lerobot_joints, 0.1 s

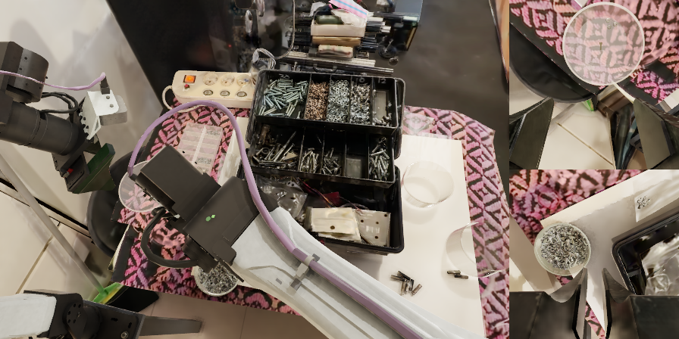R joints 62 103 89 -46 0 -5, 197 61 144, 23 43 -88, 91 -40 4, 16. L joints 6 82 75 -69 20 51, 274 305 174, 27 -32 -91, -75 -66 1, 86. Camera 80 -86 646, 43 19 -88, 21 -97 -11
{"right_j1.pos": 62.4, "right_j2.pos": 103.3, "right_j3.pos": 88.6, "right_j4.pos": -46.5, "right_j5.pos": 0.1, "right_j6.pos": -4.5, "right_grip.pos": 18, "left_j1.pos": 5.6, "left_j2.pos": 81.5, "left_j3.pos": 74.9, "left_j4.pos": -68.6, "left_j5.pos": 20.5, "left_j6.pos": 51.5, "left_grip.pos": 99}

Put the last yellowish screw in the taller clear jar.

{"right_j1.pos": 64.5, "right_j2.pos": 108.2, "right_j3.pos": 86.9, "right_j4.pos": -42.6, "right_j5.pos": -2.2, "right_j6.pos": -8.0, "right_grip.pos": 19, "left_j1.pos": 5.6, "left_j2.pos": 81.5, "left_j3.pos": 74.9, "left_j4.pos": -68.6, "left_j5.pos": 20.5, "left_j6.pos": 51.5, "left_grip.pos": 100}
